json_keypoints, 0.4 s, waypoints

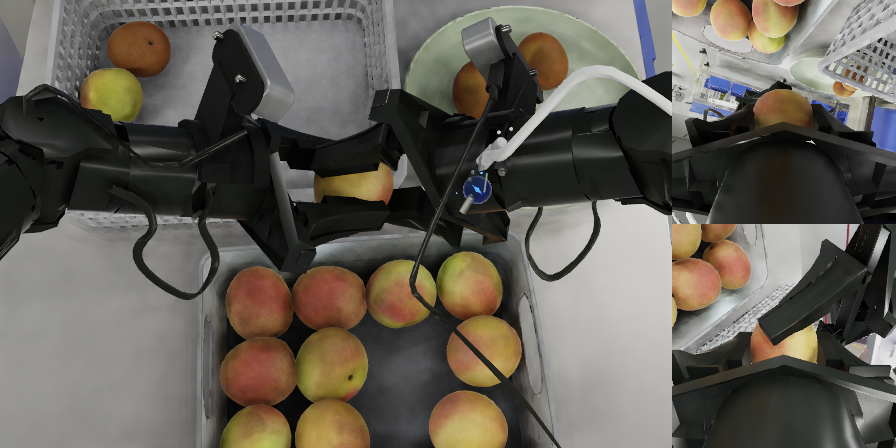R 338 0 156, 19 82 -53, 12 52 85, 51. L 338 5 153, 21 -85 -48, 90 36 -24, 50. Camera 3 1 726, 47 2 -88, 1 -100 -2
{"right": {"points": [314.5, -98.7, 219.7, 333.5, -18.3, 125.7, 341.7, 18.6, 185.6]}, "left": {"points": [313.3, 106.6, 211.2, 370.1, 17.3, 144.4, 306.8, -8.1, 161.6]}}

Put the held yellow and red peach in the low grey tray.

{"right": {"points": [312.4, -102.7, 223.0, 332.0, -22.2, 130.0, 338.4, 13.4, 186.1]}, "left": {"points": [311.8, 112.4, 213.5, 379.9, 27.8, 143.6, 294.1, -6.8, 166.9]}}
